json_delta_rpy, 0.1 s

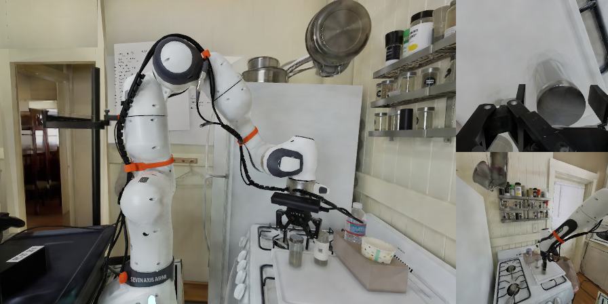R 447 22 139, -1 0 -100, -71 71 1, 68. Camera 65 -615 491, 22 97 -9, 98 -21 4

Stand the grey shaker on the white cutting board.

{"arm": {"position": {"x": 0.2, "y": 0.0, "z": 13.7}, "grip": 0.78}}
